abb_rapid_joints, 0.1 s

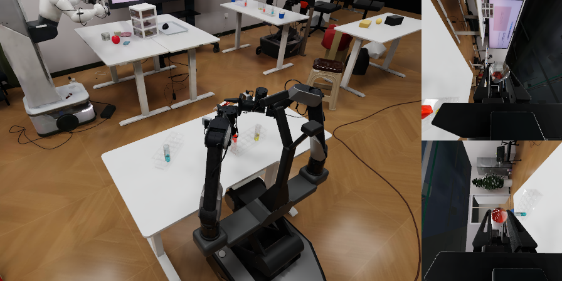R joints 35 106 -52 -57 7 89, 399 -36 264, 74 67 -1, -1 0 -100, 28. L joints -49 108 -51 -61 30 -89, 383 27 262, 94 -33 1, -1 1 100, 29. Camera -539 693 995, 64 -43 -64, -56 -83 0
T_ROB_R: MoveAbsJ [35.1,106.0,-51.6,-56.7,7.0,88.6], vmax, fine, tool0;
T_ROB_R: g_MoveTo 28.1;
T_ROB_L: MoveAbsJ [-48.8,108.3,-50.7,-61.0,29.7,-88.7], vmax, fine, tool0;
T_ROB_L: g_MoveTo 28.8;

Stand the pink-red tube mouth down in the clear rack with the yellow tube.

T_ROB_R: MoveAbsJ [35.2,106.0,-51.5,-56.9,6.9,88.6], vmax, fine, tool0;
T_ROB_R: g_MoveTo 0.0;
T_ROB_L: MoveAbsJ [-48.8,108.4,-50.6,-60.9,29.6,-88.6], vmax, fine, tool0;
T_ROB_L: g_MoveTo 0.0;
